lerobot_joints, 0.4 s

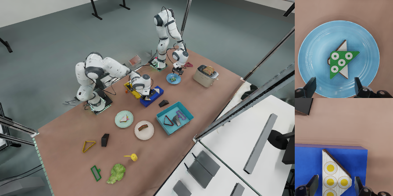R joints 41 17 13 -126 -8 144 59, 326 -78 90, -1 0 -100, 2 -100 0, 63. L joints 26 -15 -40 -162 -15 142 65, 322 463 99, -13 3 -99, -90 -42 10, 65. Camera 871 -572 1204, -40 38 -83, 68 73 0
{"right_j1.pos": 41.0, "right_j2.pos": 17.3, "right_j3.pos": 12.6, "right_j4.pos": -126.4, "right_j5.pos": -7.6, "right_j6.pos": 143.9, "right_j7.pos": 58.5, "right_grip.pos": 74, "left_j1.pos": 26.2, "left_j2.pos": -15.0, "left_j3.pos": -40.4, "left_j4.pos": -161.7, "left_j5.pos": -15.4, "left_j6.pos": 141.8, "left_j7.pos": 65.3, "left_grip.pos": 77}

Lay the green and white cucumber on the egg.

{"right_j1.pos": 40.1, "right_j2.pos": 14.0, "right_j3.pos": 13.2, "right_j4.pos": -127.0, "right_j5.pos": -6.2, "right_j6.pos": 141.3, "right_j7.pos": 56.9, "right_grip.pos": 77, "left_j1.pos": 21.5, "left_j2.pos": -8.5, "left_j3.pos": -38.3, "left_j4.pos": -166.0, "left_j5.pos": -11.9, "left_j6.pos": 157.2, "left_j7.pos": 91.4, "left_grip.pos": 77}
